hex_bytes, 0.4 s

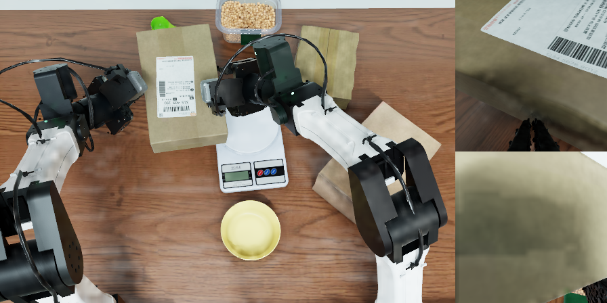R -23 802 445, -66 61 45, -8 -65 76, 54. L -193 785 417, 59 52 62, 56 29 -78, 0. Camera 921, -2 94 35, 100 2 0

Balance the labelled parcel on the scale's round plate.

4C173D54D7AB7B0836648964A33B877647D57FFFFF
